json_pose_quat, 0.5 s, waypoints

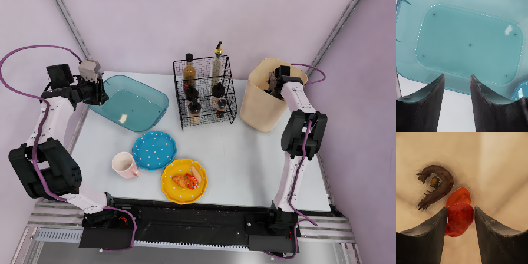R 495 -326 59, 33 3 -94, -8 -100 -6, 32. L 431 386 206, 78 -20 -59, -24 -97 1, 30. Camera -114 -8 864, 51 0 -86, 4 -100 2
{"right": {"position": [0.495, -0.326, 0.059], "rotation": [0.023, -0.985, 0.044, -0.167], "gripper": 0.032}, "left": {"position": [0.431, 0.386, 0.206], "rotation": [0.059, 0.884, -0.108, 0.450], "gripper": 0.030}}

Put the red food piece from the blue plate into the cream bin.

{"right": {"position": [0.493, -0.325, 0.062], "rotation": [0.028, -0.985, 0.038, -0.167], "gripper": 0.048}, "left": {"position": [0.431, 0.385, 0.206], "rotation": [0.059, 0.884, -0.109, 0.450], "gripper": 0.029}}
